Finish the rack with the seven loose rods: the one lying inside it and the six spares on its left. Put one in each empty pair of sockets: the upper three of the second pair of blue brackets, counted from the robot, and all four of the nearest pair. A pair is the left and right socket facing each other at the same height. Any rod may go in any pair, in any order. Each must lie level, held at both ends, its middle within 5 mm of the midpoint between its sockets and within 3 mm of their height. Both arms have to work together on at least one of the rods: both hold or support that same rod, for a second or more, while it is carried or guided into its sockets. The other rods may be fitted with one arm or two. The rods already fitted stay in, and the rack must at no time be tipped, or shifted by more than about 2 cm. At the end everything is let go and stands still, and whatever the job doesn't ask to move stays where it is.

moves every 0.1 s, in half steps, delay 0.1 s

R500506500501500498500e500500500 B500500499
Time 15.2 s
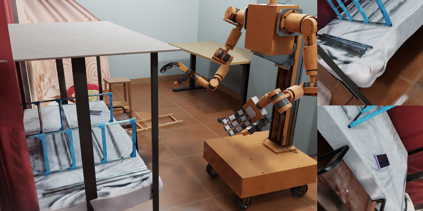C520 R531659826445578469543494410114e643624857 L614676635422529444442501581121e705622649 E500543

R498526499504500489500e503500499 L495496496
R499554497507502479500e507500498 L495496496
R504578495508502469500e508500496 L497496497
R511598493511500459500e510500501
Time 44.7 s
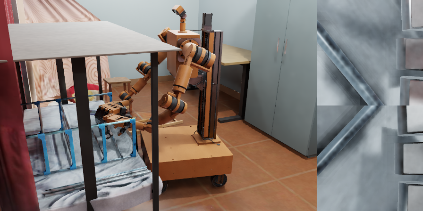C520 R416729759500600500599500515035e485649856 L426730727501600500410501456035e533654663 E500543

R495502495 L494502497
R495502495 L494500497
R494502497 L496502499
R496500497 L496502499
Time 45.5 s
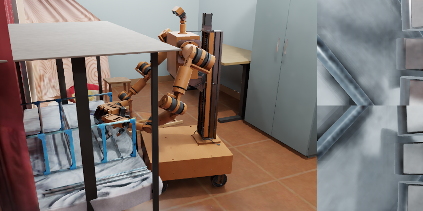C520 R414729757500600500599500515035e484651855 L424730726501600500410501456035e533656662 E500543

R496502497 L496502499
R496502497 L496502499
R496500497 L496500499
R496500497 L496502497
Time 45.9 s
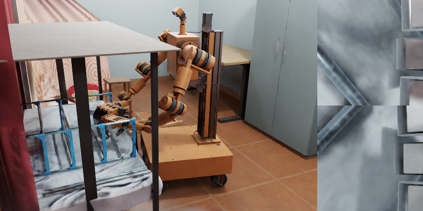C520 R413730757499600500599501515035e483651855 L424730726501600500410501456035e532657662 E500543

R496502497 L496502497
hold
Re505510505
Re505508507
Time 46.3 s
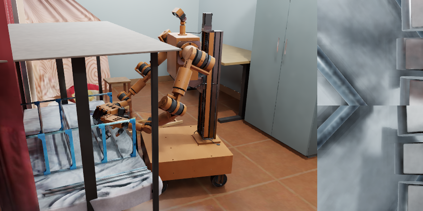C520 R412730756499600500599501515035e483652854 L423730725501600500410501456035e532657662 E500543

hold
hold
hold
hold
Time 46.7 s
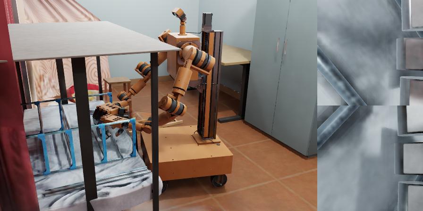C520 R413729756499600500599501515035e483652855 L423730725501600500410501456035e532657662 E500543

hold
hold
R500502500500500498494 L500502500500500498494
R500504500500500498494 L500504502500500498494
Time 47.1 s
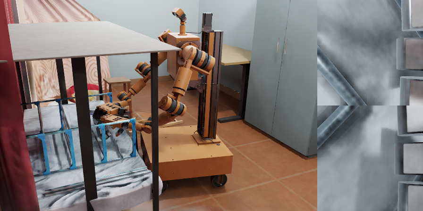C520 R413729756500600500599500515031e483652855 L423730726501600501410501456031e532657662 E500543

R500504500 L500506500
R500504498 L500506500
R500506500 L500504500
R500506500e503514507 L500506500
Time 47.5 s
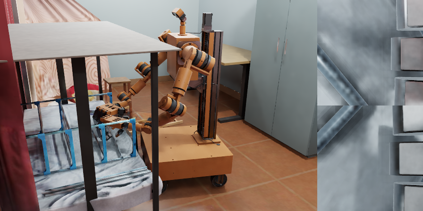C520 R412731757501600501599499514028e483652855 L423731725502600500410502456028e532657662 E500543

R502506500 L500506500
R502506500 L500506500
R500506500 L500504502
R500506500 L498504500
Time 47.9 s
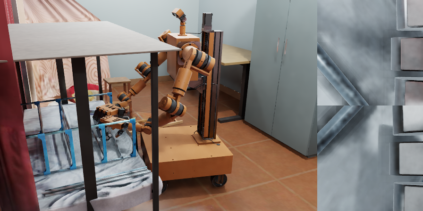C520 R412731757500600500599500514028e484654855 L423732725502600500410502456028e532658662 E500543

R500506500 L500506500
R500508500 L500506500
R500506500 L500506500
R500506500 L500508500
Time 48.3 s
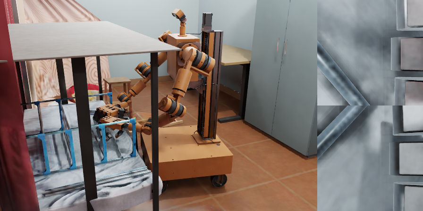C520 R412733757500600501599500514028e484655854 L423733725502600500410502456028e532659662 E500543

R500506500 L500506500
R500506500e499512504 L500504500
R500506502 L498506500
R498504502 L500506502
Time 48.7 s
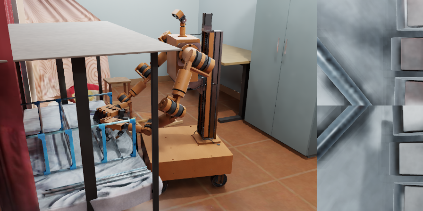C520 R413733756500600500599500515028e484656855 L423734725502600500410502456028e532660662 E500543

R500506500500498500500 L500506500
R500506500 L500506500
R500506502 L500506500
R500506500 L500504500
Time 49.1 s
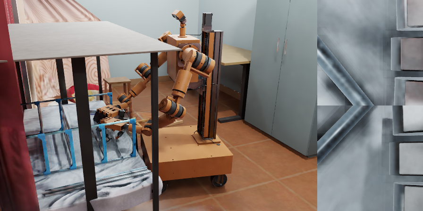C520 R413734757500600501599500515028e484657855 L423735725502600500410502456028e532661662 E500543

R498504500 L498504500
R500506500 L500506500
R500506500 L500504500
R498506500 L500504500
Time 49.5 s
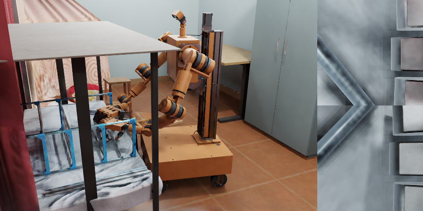C520 R413735757500600501599500515028e484657855 L423736725502600500410502456028e532662662 E500543

R500506502 L500506500
R500506500 L500506502
R498506500 L500506500
R498506502 L500506500
